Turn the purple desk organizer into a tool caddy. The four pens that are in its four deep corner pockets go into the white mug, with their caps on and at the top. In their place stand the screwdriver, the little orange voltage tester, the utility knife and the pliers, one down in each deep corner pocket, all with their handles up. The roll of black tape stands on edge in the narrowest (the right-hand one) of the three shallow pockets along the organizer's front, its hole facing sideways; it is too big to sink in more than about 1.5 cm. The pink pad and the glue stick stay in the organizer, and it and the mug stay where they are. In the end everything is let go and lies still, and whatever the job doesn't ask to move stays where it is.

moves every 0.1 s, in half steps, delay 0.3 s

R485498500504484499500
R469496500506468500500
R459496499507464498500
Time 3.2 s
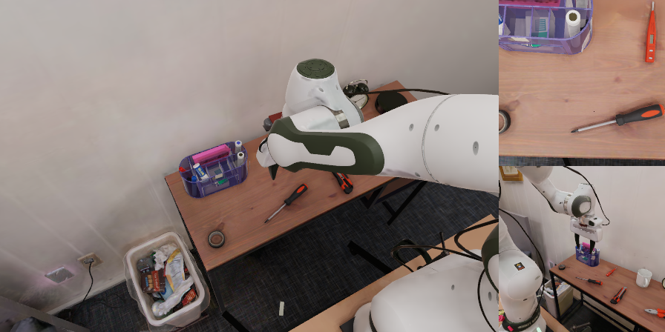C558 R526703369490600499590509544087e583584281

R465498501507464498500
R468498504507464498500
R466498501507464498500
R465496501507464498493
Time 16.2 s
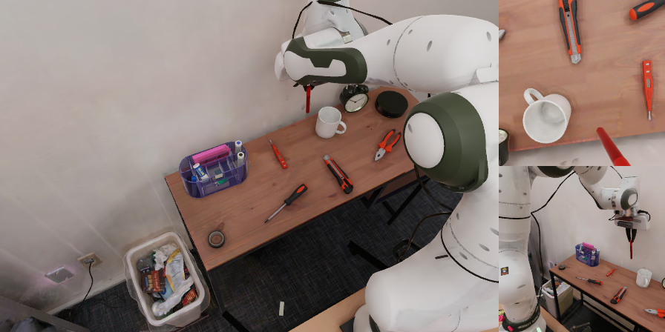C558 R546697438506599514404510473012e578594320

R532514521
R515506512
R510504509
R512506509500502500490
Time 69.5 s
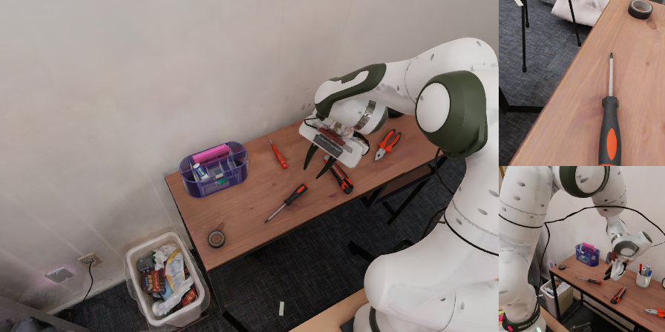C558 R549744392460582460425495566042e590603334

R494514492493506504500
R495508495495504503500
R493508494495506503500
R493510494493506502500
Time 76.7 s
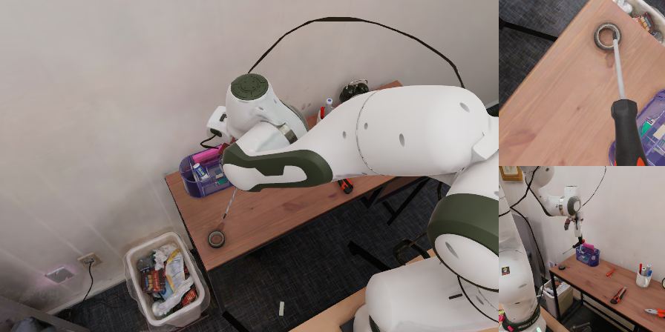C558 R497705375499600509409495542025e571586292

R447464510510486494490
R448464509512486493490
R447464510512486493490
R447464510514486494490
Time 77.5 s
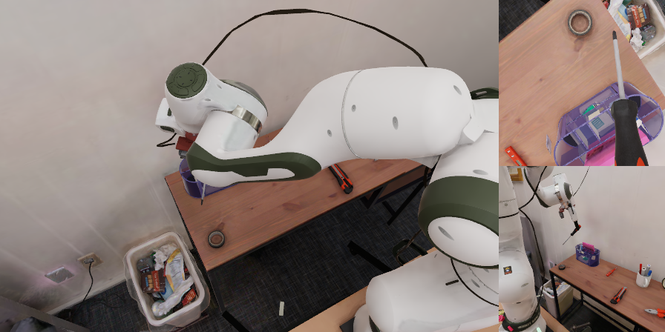C558 R473689379503596528402498517025e567588300

R445498535525486490490
R444504538530486490490
R449514542532488490490
R455518544532488490490
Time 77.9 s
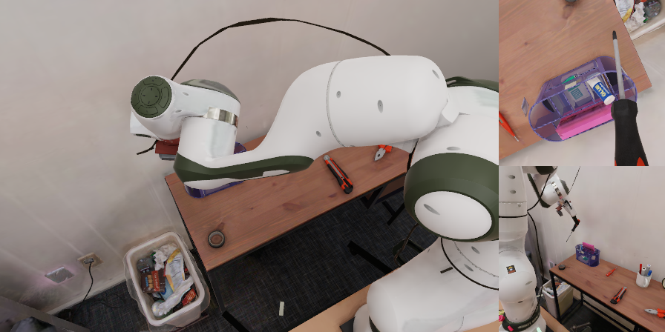C558 R463685384505591542400502507025e564591308

R474510528518494495490
R478508521518494497490
R479502525522492494490
R475516522522492494490
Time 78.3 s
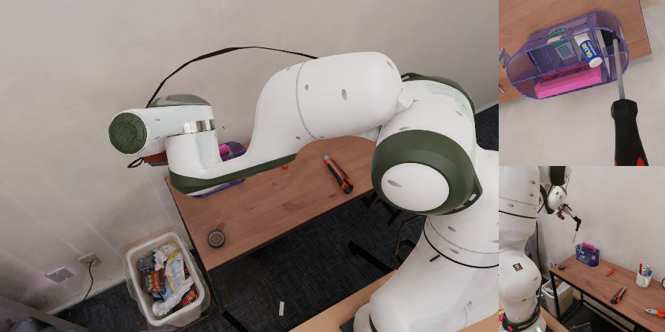C558 R453689392506579561400509498025e557597317

R486514513509498496490
R489500516507500498490
R488498513509498498490
R485508510509498498490
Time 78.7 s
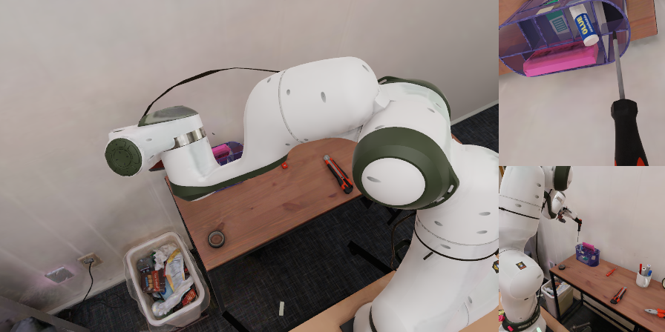C558 R448692396506570571401513495025e553601320

R489510511506498500490
R491502512504498499490
R489502509504498499490
R489506509507498498490
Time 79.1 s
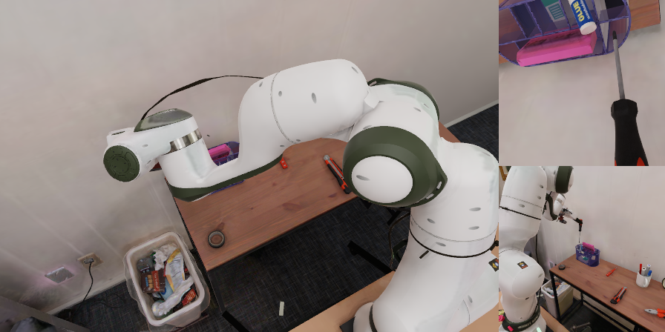C558 R446692399506566575401515494025e550603322

R492504508
R497502503
R499496502
hold
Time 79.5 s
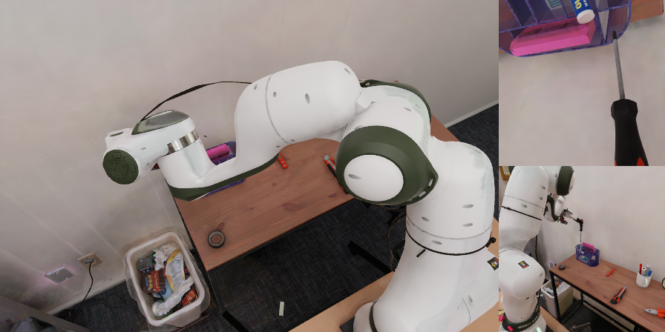C558 R444693400505564577402517493025e549605323

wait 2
R505514497
R507532496
R507546496
R505548497
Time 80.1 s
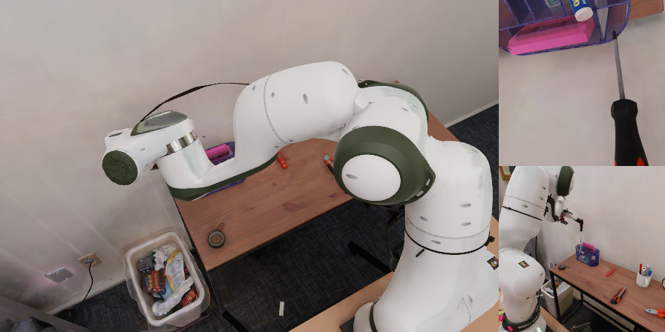C558 R445693400505564577402517493025e548605323

R505544497
R505544495
R504546495
R504548495
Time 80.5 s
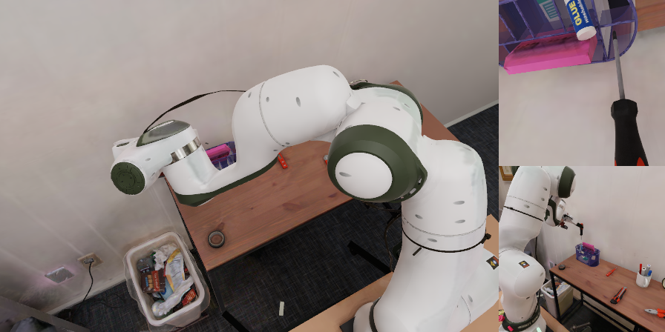C558 R446702400506564577402517493025e547607325

R505544497
R505538497
R502526499
R501522496
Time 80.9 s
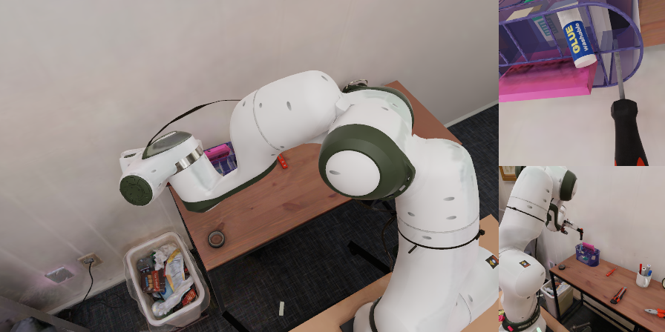C558 R448712398506563577402517493025e545610327

R501520498
R501520498
R500516500
R498510499
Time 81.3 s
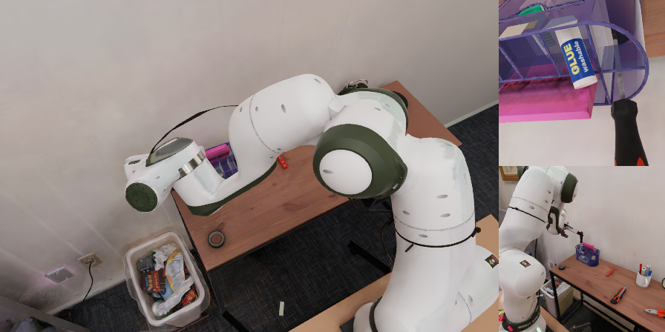C558 R449718398506563577402517493025e544612328

R501512498
R501516498
R501516498
R498508499499500502514
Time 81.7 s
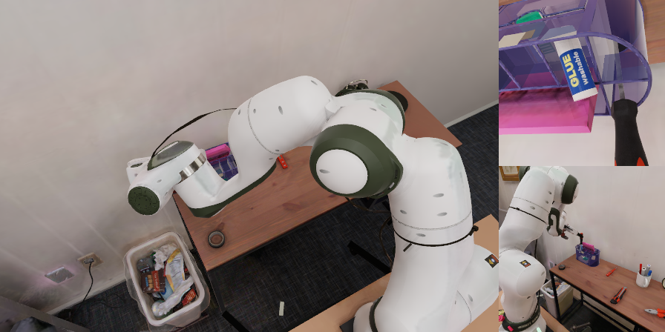C558 R449720398506563577402517493025e543613329

R498502499499500502510
R498500501500500500507
hold
hold
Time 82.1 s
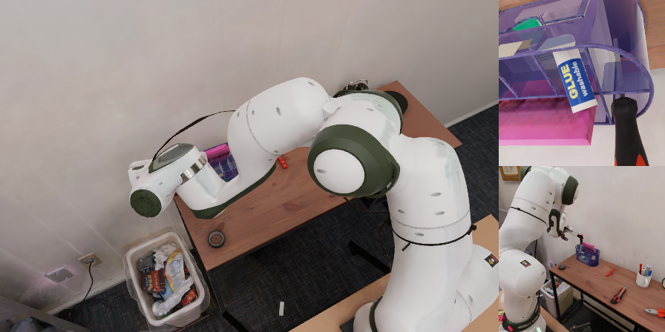C558 R449722397505564577402516493035e543614329

hold
hold
hold
hold
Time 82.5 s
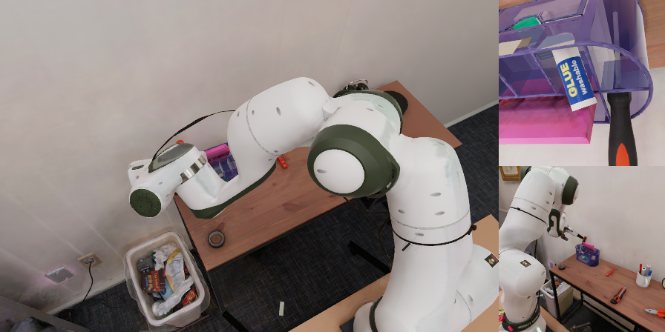C558 R449722397505563577402516493035e543614329

hold
R499478481
R500454463
R519444453500514508500
R540458459500528516500
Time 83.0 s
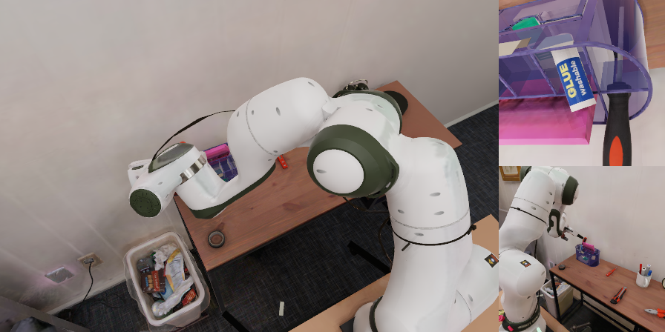C558 R449722397505564577402516493035e543613328

R558490479497532518500
R567506491497532520500
R572512501497532520500
R569512498499532520500
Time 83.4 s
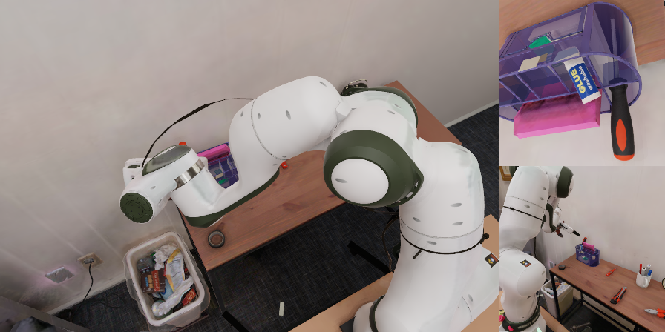C558 R453713389511564576401508507035e546606323

R566512495499532520500
R568512496499532520500
R569512498497532520505
R567514498497532520505
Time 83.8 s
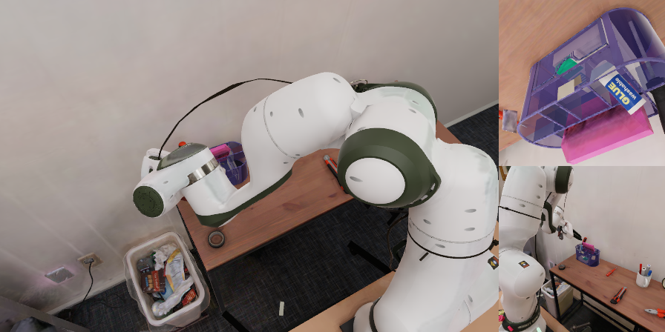C558 R469716389520568570407492535035e551602321

R565514497499532520500
R568514496499530520500
R569512496497530520500
R569512498497532520500
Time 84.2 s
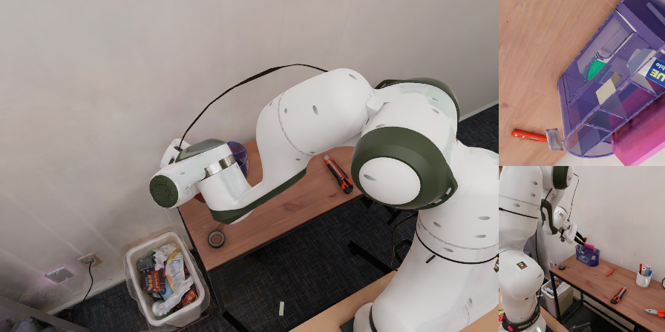C558 R482718389526572564419481555040e555599319

R565512497499532520500
R566514495499532520500
R568514496499532520505
R567512498497532520505
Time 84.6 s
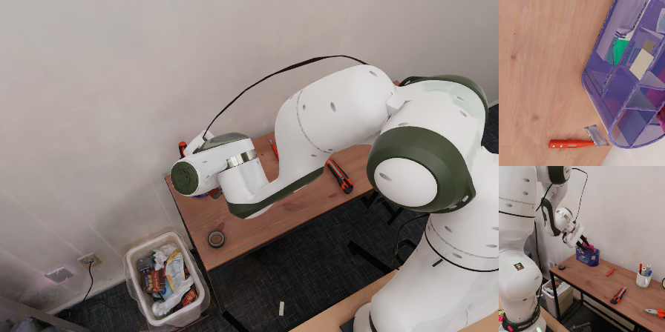C558 R496721389529578556438471573040e560596317

R565514497497530520500
R566514495499532520500
R568514496499532520500
R566514495497532520500
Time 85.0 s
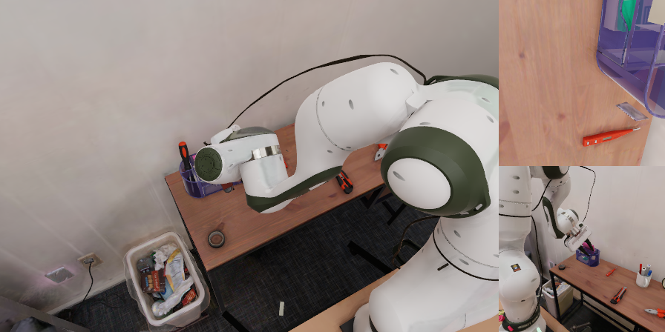C558 R511725389530584546467464587044e565593314

R565512497499532520500
R565512497499532520500
R566514495499530520505
R568514496496530522505
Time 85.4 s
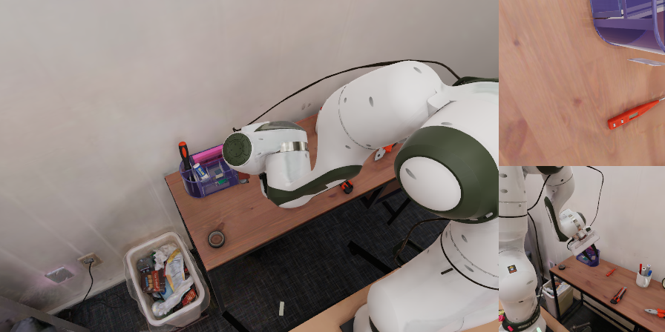C558 R524727389528588539492462592044e570591311

R566514495496532522500
R564512495499532520500
R563512497499532518500
R564516495499532520500
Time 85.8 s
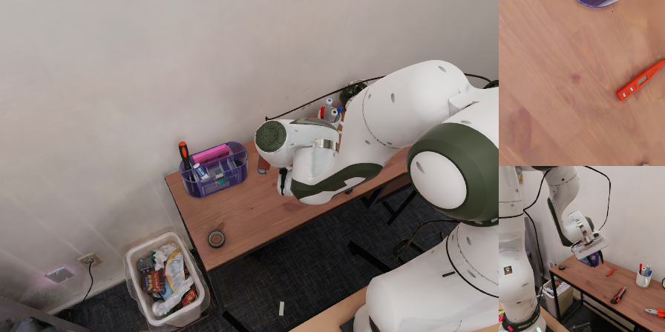C558 R538730389522592531520464591049e574589309

R563516497498532522500
R563518497499530520500
R562520494497530520505
R559522496497532520505
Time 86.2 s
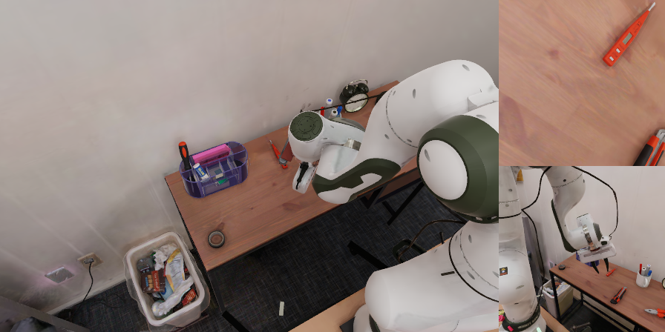C558 R551733389515596525548470583049e578589308

R559526497496532522500
R559528497499532520500
R551528497499528518500
R540524497500522516500
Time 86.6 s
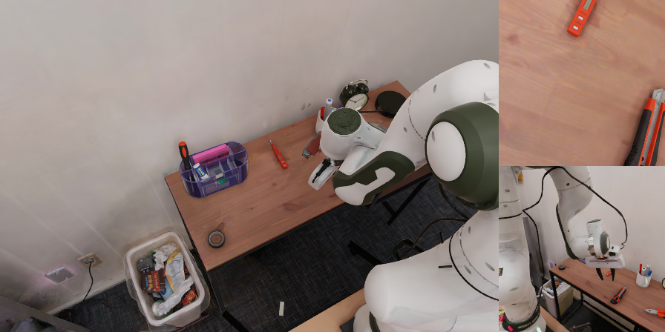C558 R566738389506598520573482566053e583589311

R530518498498518514500
R516510496498510508500
R509510496498508506500
R511510499500510506500
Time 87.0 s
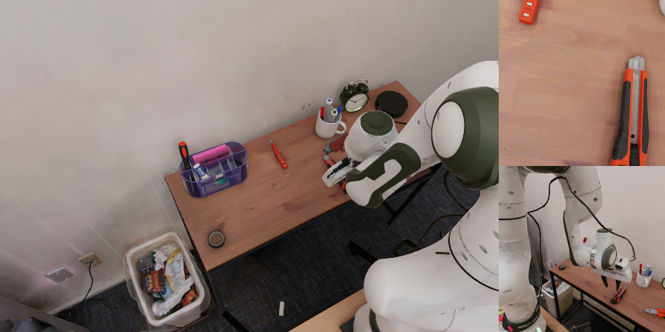C558 R575743389498598520585491553053e587591315

R519514499500510506500
R515510498500508506500
R509508496498506506500
R509506496498506506500
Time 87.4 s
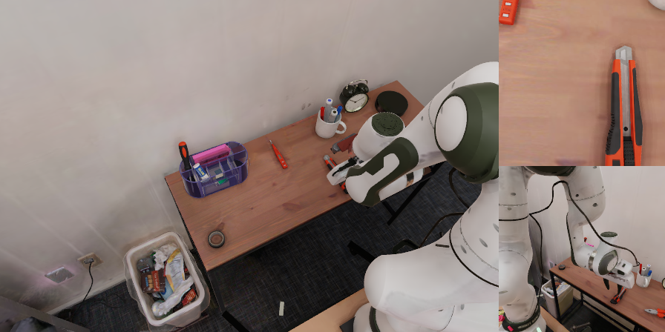C558 R579745389495598519589495546053e589592317

R509508496501506504500
R509508498501506504500
R503506497
hold
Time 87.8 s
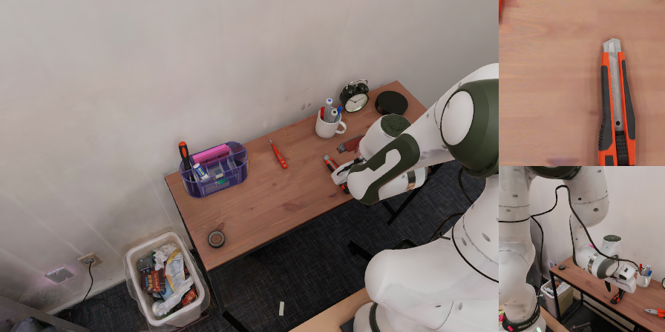C558 R582747389493598519591499541053e592593319

hold
hold
hold
hold
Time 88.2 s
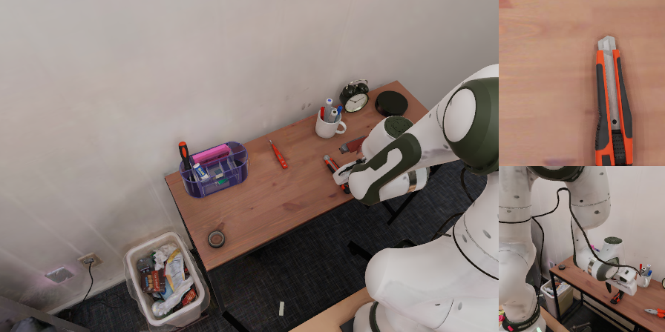C558 R582748389492598519592500539053e593594320

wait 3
R498518508
R494534515
R492532514
R496528514
R502522509
R496528507
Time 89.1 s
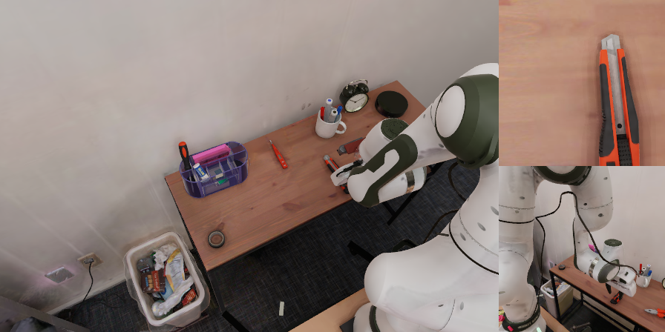C558 R581752390491598519592500539053e592596324

R496524507
R503516505
R501516502
R499516504
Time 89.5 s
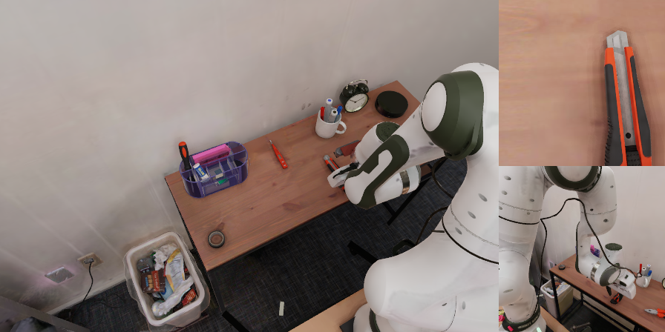C558 R581757391491598519592500539053e590600330

R501516504
R501514504
R501512502
R499506502500498500460
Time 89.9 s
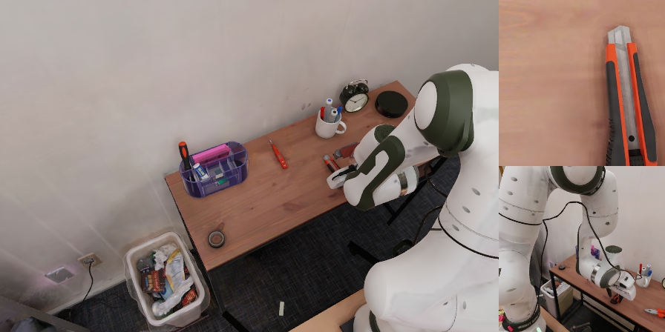C558 R581759392491598519592500539053e590602333

R501502502500498500460
R502502501500500500461
R502502501500500500462
R502502501500500500462
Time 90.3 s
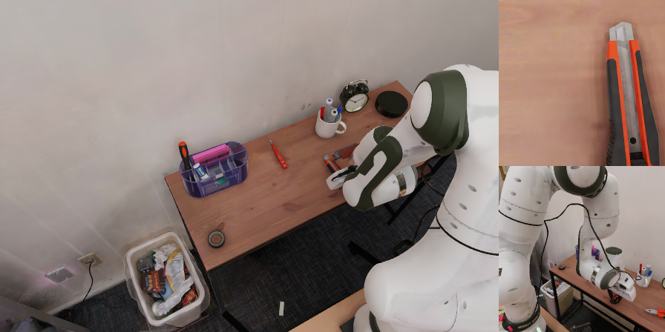C558 R581761392491598519592500539038e589603334

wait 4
R503472497499498498490
R505442491499496496490
R504410485498488483490
R501404480499478473490
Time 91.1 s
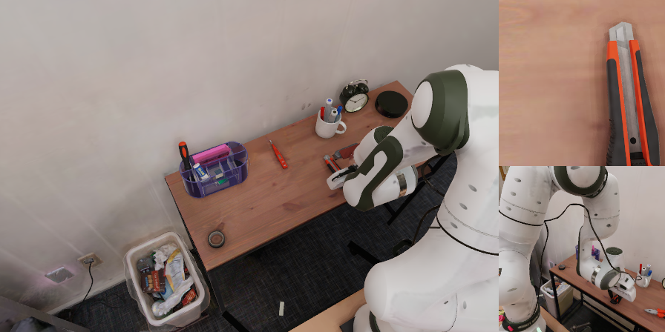C558 R581761392491598519592500540038e589602332

R482410481498476470490
R480414482498476470490
R474424480500478471490
R462432481499480473490
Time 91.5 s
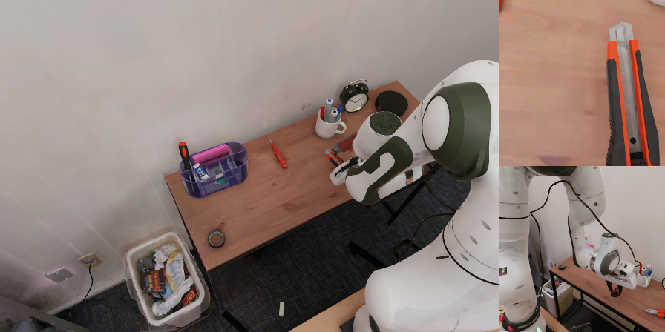C558 R581744390502598518585489551038e585592316

R450448480498482477490
R450452484498482477490
R446460485500482477490
R444466487500482477490
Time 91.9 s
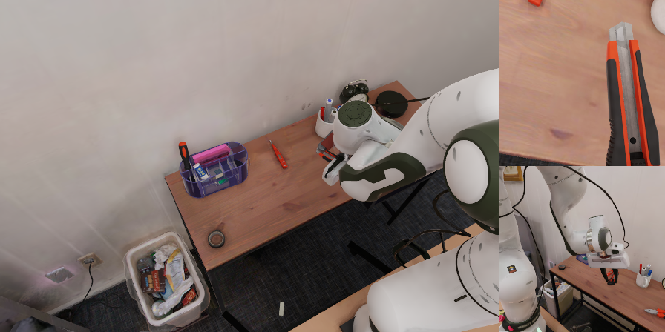C558 R574729386519596519571473565038e583586299

R439470487500482477490
R441472488498482477490
R437474487498482477490
R439476487500482477490
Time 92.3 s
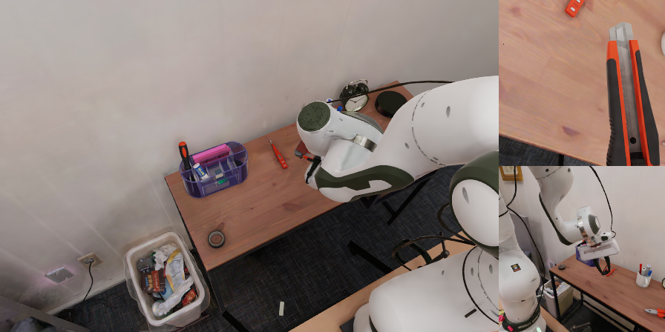C558 R562721384532592522555463575038e581585294

R439476489500482477490
R439474489501482475490
R439474489501482475490
R439474489500482477490
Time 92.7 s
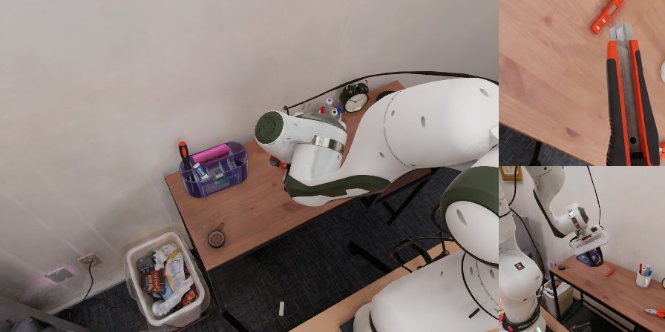C558 R548716381543586527536456582038e576585294

R441474488498482477490
R439472489498482477490
R437474489500482477490
R439472489500482477490
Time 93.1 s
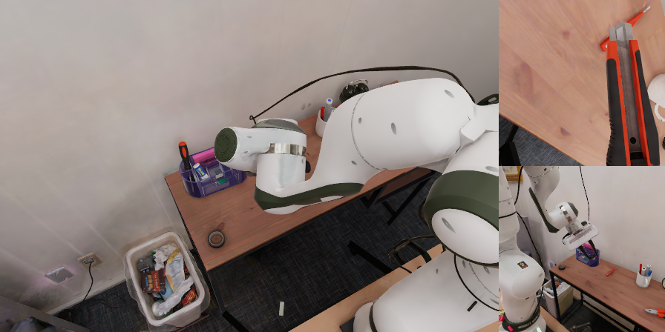C558 R535711379553578534515452586038e571587298

R441472490501482475490
R437472489500482477490
R435474488500482477490
R439472489500482477490
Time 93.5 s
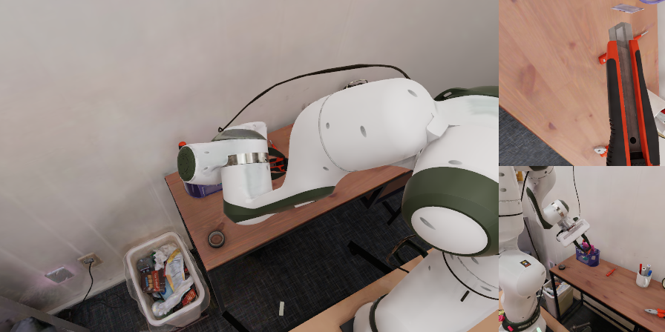C558 R522706377559569542494452588038e564590303

R439470489501482475490
R437472489500480477490
R437472489500480477490
R439470489500482477490
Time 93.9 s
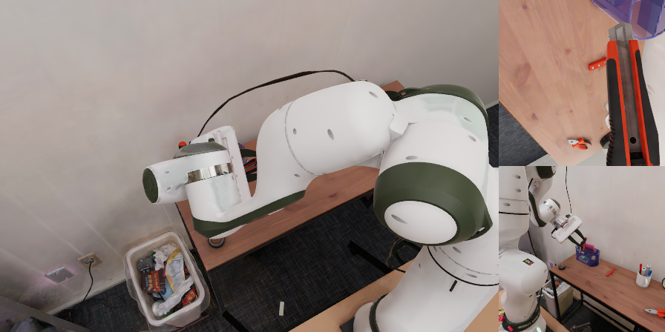C558 R508701375563559551473455585038e555594307

R437470489500482477490
R435472488498482477490
R436474491501482475490
R435478497500482477490
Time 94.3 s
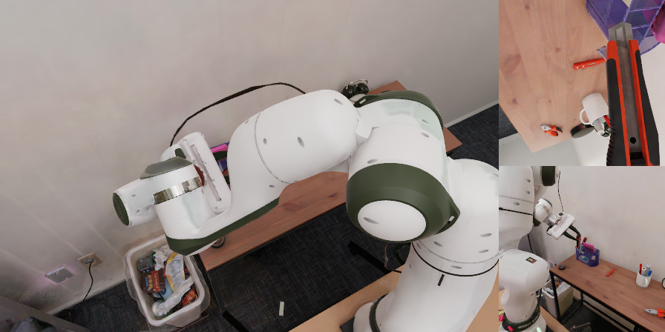C558 R493696372564547561451463579038e545600310

R432488504500480477490
R434492513500482477490
R438502522500482477490
R439510527500482477490
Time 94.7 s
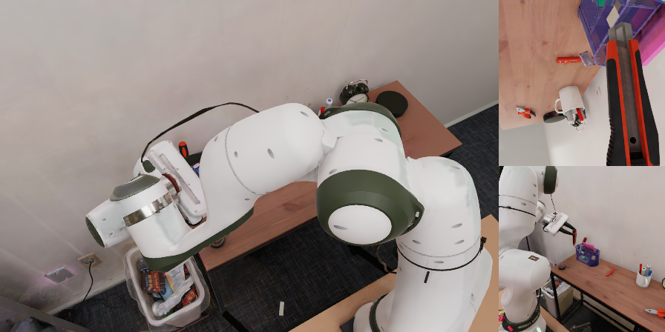C558 R480693371562538569436473572038e537606311

R448512529501482480490
R458512524500486484490
R468508520500488485490
R482500512500494492490
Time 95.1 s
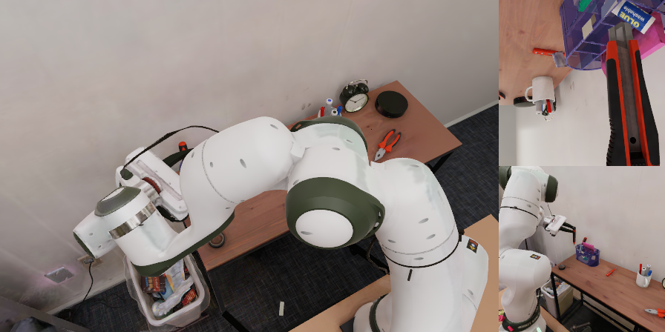C558 R466696377556527578421486560038e529615313

R486500506501496496490
R484500506501496496490
R481502509501496496490
R487504509499498496490
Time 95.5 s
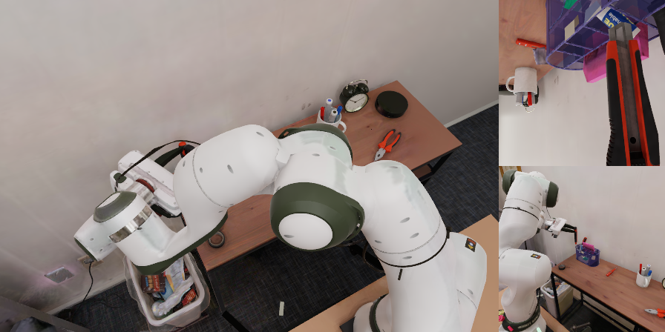C558 R462698381553524581417492556038e525619313

R488500507
R488498505501498498490
R486498505501496496490
R488500505
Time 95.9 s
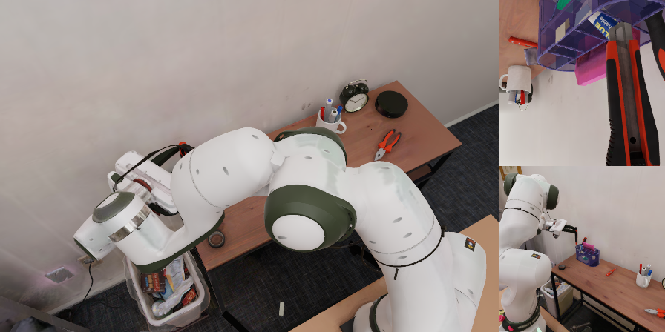C558 R459700383552523583416495554038e524622314

R493496502
R496494499
R499494496
R499494496
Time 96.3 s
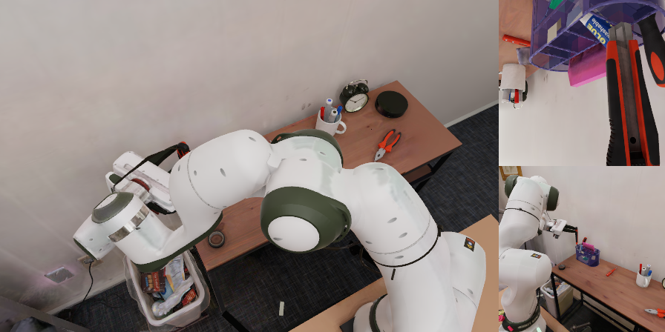C558 R457701384550522584415496552038e523623314

R501494498
R501494498
R501494498
R501496498
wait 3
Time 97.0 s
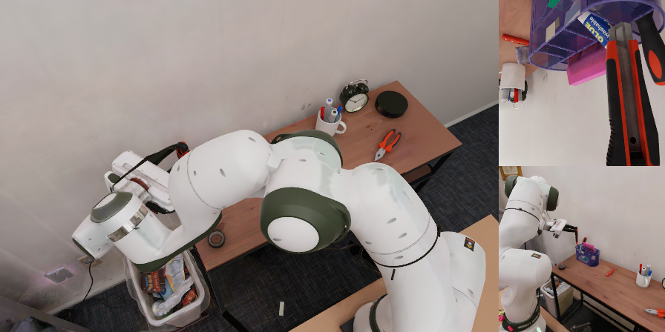C558 R456700384550522584415496552038e522624314

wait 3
R500516500
R499532502
R499546502
R497546503
R496542501501498498490
R496544501
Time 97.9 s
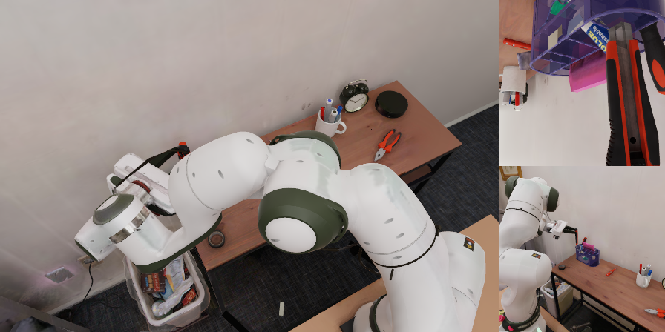C558 R457706384551522583415496553038e521626314

R496546501
R495546503
R495542503
R496536501
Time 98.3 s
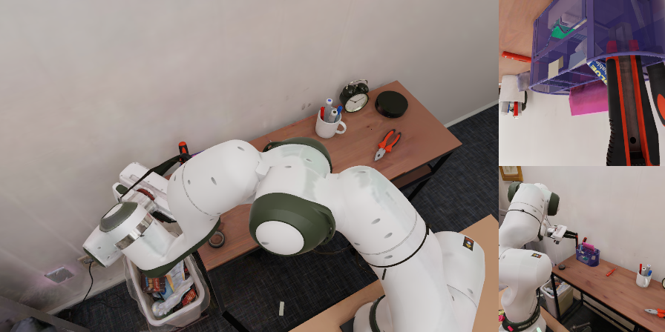C558 R457715384550521584415497552038e518631315

R496526501
R497522503
R497520503
R497520503
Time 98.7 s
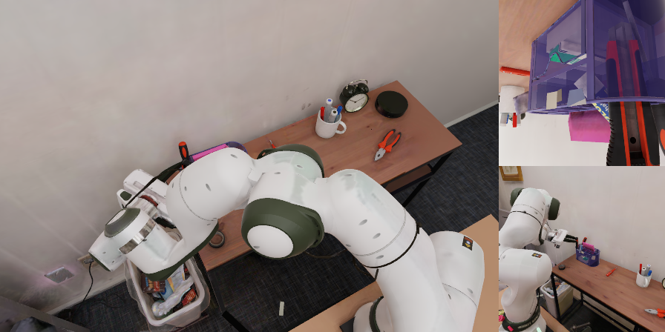C558 R457722384550521584415497552038e516636315

R496520501
R496522501
R496526501
R496532501
